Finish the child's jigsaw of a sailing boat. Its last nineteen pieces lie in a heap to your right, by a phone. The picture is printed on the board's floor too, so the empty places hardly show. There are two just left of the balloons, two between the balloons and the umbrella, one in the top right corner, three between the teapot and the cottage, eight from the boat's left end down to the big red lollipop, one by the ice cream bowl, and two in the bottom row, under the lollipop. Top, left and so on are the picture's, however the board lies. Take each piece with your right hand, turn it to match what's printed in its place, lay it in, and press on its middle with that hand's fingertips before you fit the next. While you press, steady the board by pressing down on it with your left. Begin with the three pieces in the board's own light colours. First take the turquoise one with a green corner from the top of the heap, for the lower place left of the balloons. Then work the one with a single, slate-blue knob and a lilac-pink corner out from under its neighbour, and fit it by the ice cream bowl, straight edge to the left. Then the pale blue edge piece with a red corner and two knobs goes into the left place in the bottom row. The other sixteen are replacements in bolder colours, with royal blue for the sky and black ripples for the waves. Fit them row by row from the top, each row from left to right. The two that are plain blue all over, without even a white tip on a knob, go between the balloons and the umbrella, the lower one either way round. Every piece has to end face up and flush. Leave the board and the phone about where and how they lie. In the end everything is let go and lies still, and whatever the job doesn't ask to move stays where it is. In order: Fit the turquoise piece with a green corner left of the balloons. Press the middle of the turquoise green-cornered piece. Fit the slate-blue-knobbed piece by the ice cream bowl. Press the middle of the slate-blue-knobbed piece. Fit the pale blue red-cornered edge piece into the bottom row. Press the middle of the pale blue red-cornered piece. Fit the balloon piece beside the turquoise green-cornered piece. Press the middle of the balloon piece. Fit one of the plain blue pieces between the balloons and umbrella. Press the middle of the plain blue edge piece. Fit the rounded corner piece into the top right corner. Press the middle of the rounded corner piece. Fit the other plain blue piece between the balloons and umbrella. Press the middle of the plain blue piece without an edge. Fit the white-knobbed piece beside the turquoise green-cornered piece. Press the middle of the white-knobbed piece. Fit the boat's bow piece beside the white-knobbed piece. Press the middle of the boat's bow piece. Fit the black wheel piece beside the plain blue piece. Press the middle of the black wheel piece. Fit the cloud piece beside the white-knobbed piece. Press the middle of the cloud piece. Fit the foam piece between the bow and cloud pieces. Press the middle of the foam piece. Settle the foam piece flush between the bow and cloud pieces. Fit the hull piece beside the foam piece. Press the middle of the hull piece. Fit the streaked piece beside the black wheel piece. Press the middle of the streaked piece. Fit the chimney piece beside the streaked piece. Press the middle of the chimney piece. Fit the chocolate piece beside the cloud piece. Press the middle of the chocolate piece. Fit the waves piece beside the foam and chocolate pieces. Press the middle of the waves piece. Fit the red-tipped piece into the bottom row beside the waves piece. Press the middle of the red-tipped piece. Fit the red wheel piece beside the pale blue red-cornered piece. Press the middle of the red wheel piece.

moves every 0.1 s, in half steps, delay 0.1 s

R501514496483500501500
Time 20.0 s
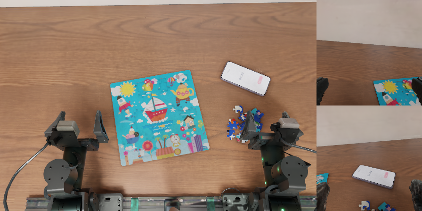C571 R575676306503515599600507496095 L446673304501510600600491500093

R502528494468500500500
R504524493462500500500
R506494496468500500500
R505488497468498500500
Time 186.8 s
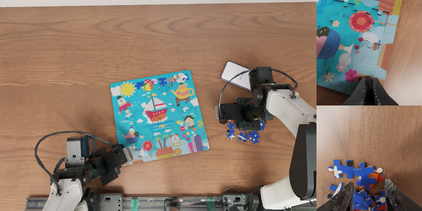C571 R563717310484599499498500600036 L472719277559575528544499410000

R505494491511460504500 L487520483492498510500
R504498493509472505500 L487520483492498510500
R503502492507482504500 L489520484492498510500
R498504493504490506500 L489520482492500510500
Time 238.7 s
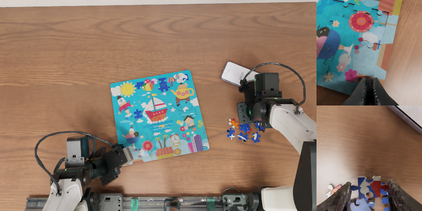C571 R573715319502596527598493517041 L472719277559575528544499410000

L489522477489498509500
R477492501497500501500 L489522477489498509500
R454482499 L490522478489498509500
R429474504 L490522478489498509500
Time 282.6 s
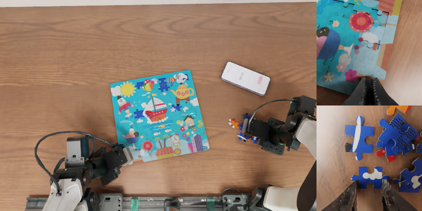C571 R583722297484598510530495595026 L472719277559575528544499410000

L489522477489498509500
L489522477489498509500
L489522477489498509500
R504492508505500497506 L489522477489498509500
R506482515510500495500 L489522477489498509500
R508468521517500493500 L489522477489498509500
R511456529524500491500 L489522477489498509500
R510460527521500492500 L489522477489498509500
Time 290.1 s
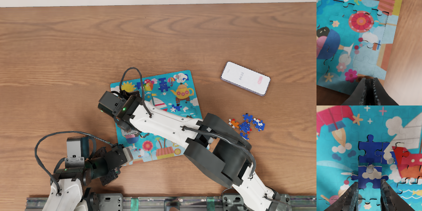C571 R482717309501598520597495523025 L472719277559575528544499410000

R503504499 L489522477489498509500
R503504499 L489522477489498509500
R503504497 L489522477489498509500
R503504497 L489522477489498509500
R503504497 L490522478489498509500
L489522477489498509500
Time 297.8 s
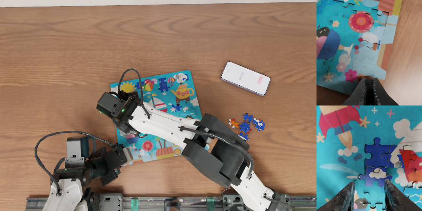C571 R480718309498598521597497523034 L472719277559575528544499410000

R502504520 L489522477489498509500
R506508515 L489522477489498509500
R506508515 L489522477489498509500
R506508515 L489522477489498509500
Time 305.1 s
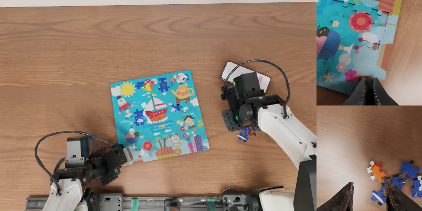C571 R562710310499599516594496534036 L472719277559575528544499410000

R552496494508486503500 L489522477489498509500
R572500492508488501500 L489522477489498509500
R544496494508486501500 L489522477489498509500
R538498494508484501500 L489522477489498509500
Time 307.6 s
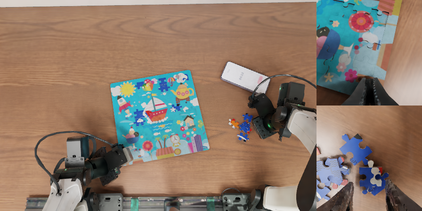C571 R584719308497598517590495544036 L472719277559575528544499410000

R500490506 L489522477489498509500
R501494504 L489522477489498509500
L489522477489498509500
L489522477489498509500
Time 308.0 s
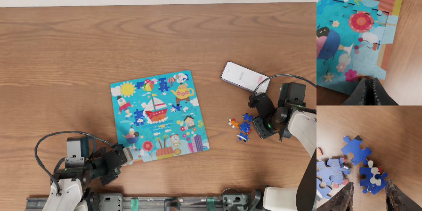C571 R584718309497598519590494544036 L472719277559575528544499410000

L489522477489498509500
R502506501 L489522477489498509500
R502512501500502500500 L489522477489498509500
R501512496 L489522477489498509500
R501518492 L489522477489498509500
R501522492 L489522477489498509500
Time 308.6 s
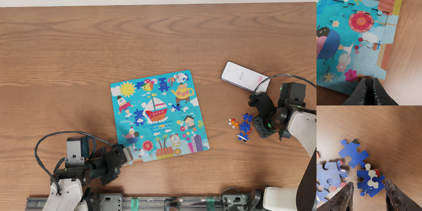C571 R584718310497598521590493544036 L472719277559575528544499410000

R501522492495502503500 L489522477489498509500
R500522487493502502500 L489522477489498509500
R500518487491502501500 L489522477489498509500
R500516487491502501500 L489522477489498509500
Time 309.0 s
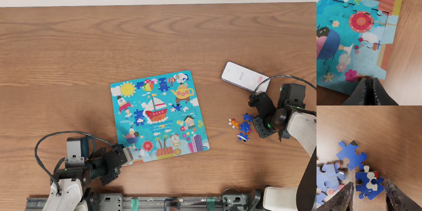C571 R585719311497597523590492544036 L472719277559575528544499410000

R499516489491502501500 L489522477489498509500
R499516489491502501500 L489522477489498509500
R501512492494502500500 L489522477489498509500
R500506494 L489522477489498509500
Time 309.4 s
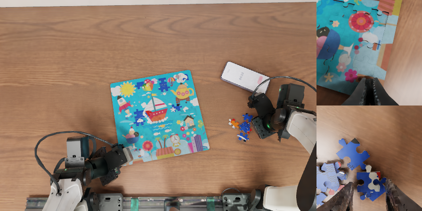C571 R584720310497598520590494544036 L472719277559575528544499410000

R501502496 L489522477489498509500
R501502496 L489522477489498509500
R501502496 L489522477489498509500
L489522477489498509500
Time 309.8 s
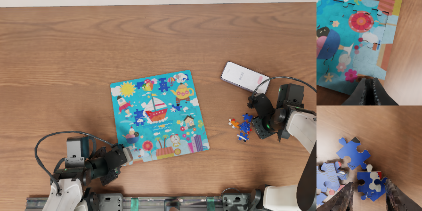C571 R584721309497598520590494544036 L472719277559575528544499410000

L489522477489498509500
L489522477489498509500
L489522477489498509500
R498500499500500500486 L489522477489498509500
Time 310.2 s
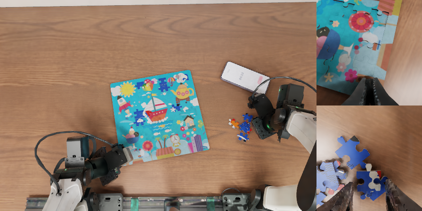C571 R585721309497598519590494543036 L472719277559575528544499410000

R498500499499500502486 L489522477489498509500
R500500500500500500493 L489522477489498509500
L489522477489498509500
L489522477489498509500
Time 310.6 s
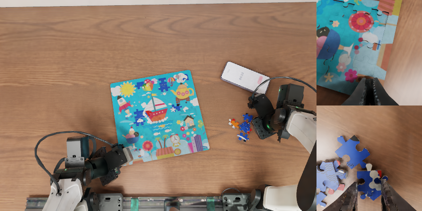C571 R585721309498598519590494543026 L472719277559575528544499410000

L489522477489498509500
R501492504504500499507 L489522477489498509500
R501482511509500499500 L489522477489498509500
R503470516513498498500 L490522478489498509500
R505456523520498496500 L490522478489498509500
R504460520518498497500 L488522479489498509500
R502474513513498498500 L488522479489498509500
R499486508506498500500 L489522477489498509500
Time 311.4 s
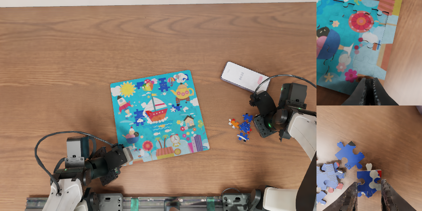C571 R585717311499597525590490543026 L472719277559575528544499410000

R500486506506498500500 L489522477489498509500
R500486506506498500500 L489522477489498509500
R499486508506498500500 L489522477489498509500
R500488506 L489522477489498509500
R499492504 L489522477489498509500
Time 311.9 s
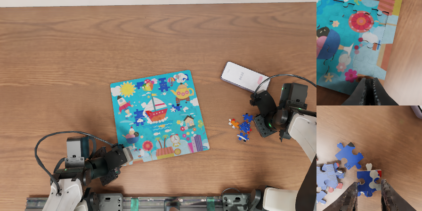C571 R585716311499597526590489542026 L472719277559575528544499410000

R499496504 L489522477489498509500
L489522477489498509500
L489522477489498509500
L489522477489498509500
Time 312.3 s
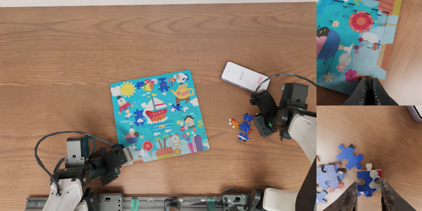C571 R585715312499596527590489543026 L472719277559575528544499410000

L489522477489498509500
R478490501500504500500 L489522477489498509500
R456482500498508499500 L489522477489498509500
R432478501498510499500 L489522477489498509500
R423476504500514500500 L489522477489498509500
R422478508501518498500 L489522477489498509500
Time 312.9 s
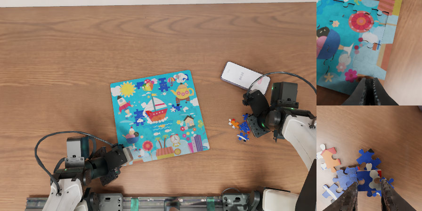C571 R577714311497597525589491544026 L472719277559575528544499410000

R450480511503518499500 L489522477489498509500
R451480515503520497500 L489522477489498509500
R441476520505518497500 L489522477489498509500
R423474523507516498500 L489522477489498509500
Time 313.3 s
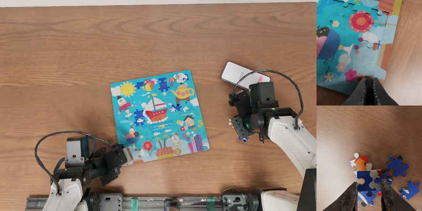C571 R566713309498597522591493542026 L472719277559575528544499410000

R449478521507516498500 L489522477489498509500
R448484518505518497500 L489522477489498509500
R438488515501518496500 L489522477489498509500
R418488517501516498500 L489522477489498509500
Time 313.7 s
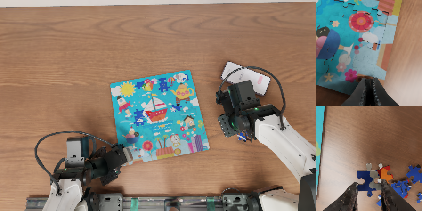C571 R555710309498597524592492539026 L472719277559575528544499410000

R443490519503518499500 L489522477489498509500
R444492517503518499500 L489522477489498509500
R434494516503518497500 L489522477489498509500
R415494516503516497500 L489522477489498509500
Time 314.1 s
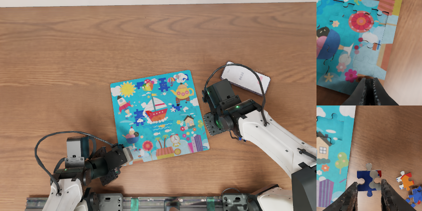C571 R544710309498597522593493536026 L472719277559575528544499410000

R440494516503514497500 L489522477489498509500
R440496516505516497500 L489522477489498509500
R432498515503516497500 L489522477489498509500
R411498513503514499500 L489522477489498509500
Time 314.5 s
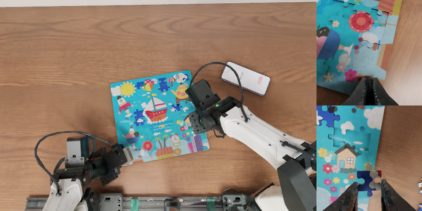C571 R533709310499598521594493533026 L472719277559575528544499410000

R438498515504514499500 L489522477489498509500
R436500515505514497500 L489522477489498509500
R429502512505514497500 L489522477489498509500
R410504512505514497500 L489522477489498509500
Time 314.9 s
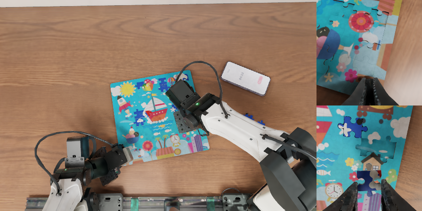C571 R522710310500598521595494530026 L472719277559575528544499410000

R436502510505512497500 L489522477489498509500
R437504513505514497500 L489522477489498509500
R428506514505514497500 L489522477489498509500
R408510511504512499500 L489522477489498509500
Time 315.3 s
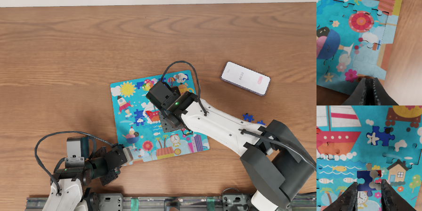C571 R511710310500598520596494526026 L472719277559575528544499410000

R432510509504510499500 L489522477489498509500
R441512508504512499500 L489522477489498509500
R444514509505512497500 L489522477489498509500
R438516509505510497500 L489522477489498509500
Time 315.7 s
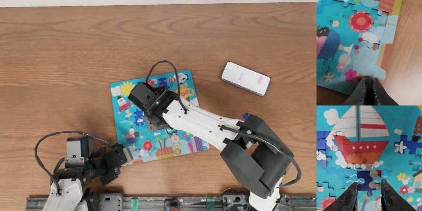C571 R501711310500598519597495523026 L472719277559575528544499410000

R443516506505510497500 L489522477489498509500
R460512508505508497500 L489522477489498509500
R466512508505508497500 L489522477489498509500
R470514507505508497500 L489522477489498509500
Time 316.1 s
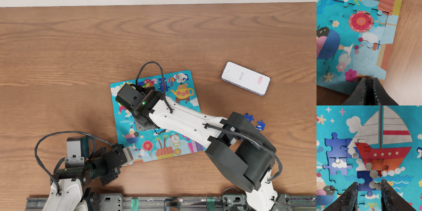C571 R493713311500598519598496521026 L472719277559575528544499410000

R471516505505508497500 L489522477489498509500
R473518504505508497500 L489522477489498509500
R477514505505506497500 L489522477489498509500
R482516504506506496500 L489522477489498509500
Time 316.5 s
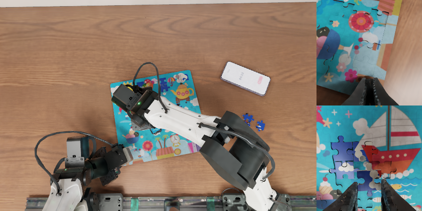C571 R491714311500598519598497518026 L472719277559575528544499410000

R485518506506504496500 L489522477489498509500
R488520504506502496500 L489522477489498509500
R490520505504502495500 L489522477489498509500
R490518505506502496500 L489522477489498509500
